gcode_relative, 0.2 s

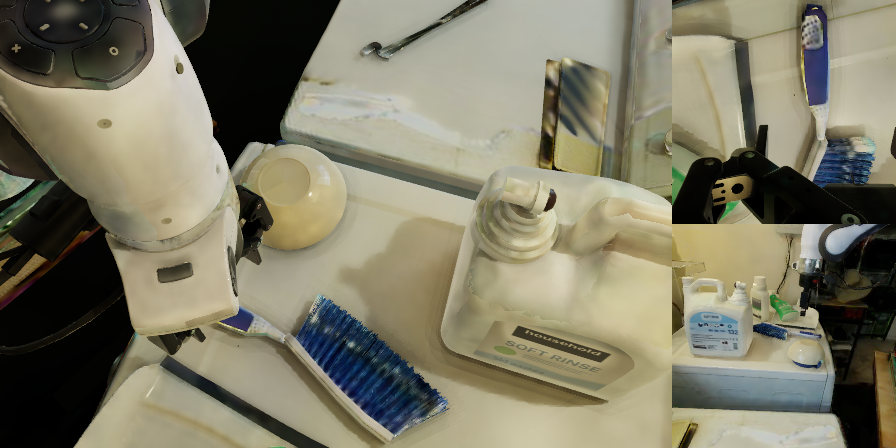R 526 62 207, 1 0 -100, -17 98 0, 87. Camera 729 2 715, -30 33 -89, 75 67 0

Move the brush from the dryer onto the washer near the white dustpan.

M2
